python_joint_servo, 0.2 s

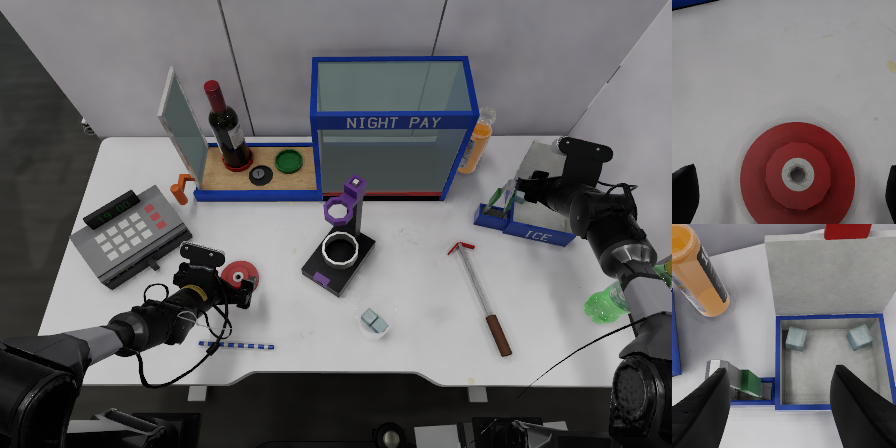R joints -8 91 -62 -6 24 10, 425 -379 202, 69 -12 -72, -23 -97 -6, 53. L joints -17 88 -20 -2 -16 1, 296 222 62, 63 -18 -75, -27 -96 1, 99. Camera -4 -9 855, 47 2 -88, 2 -100 -1
right.servo_j([-0.135, 1.585, -1.089, -0.112, 0.417, 0.181])
right.gripper.move(0.053)
left.servo_j([-0.302, 1.531, -0.348, -0.037, -0.274, 0.025])
left.gripper.move(0.099)

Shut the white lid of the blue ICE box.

right.servo_j([-0.184, 1.796, -1.514, -0.126, 0.782, 0.127])
right.gripper.move(0.054)
left.servo_j([-0.313, 1.536, -0.343, -0.065, -0.289, 0.048])
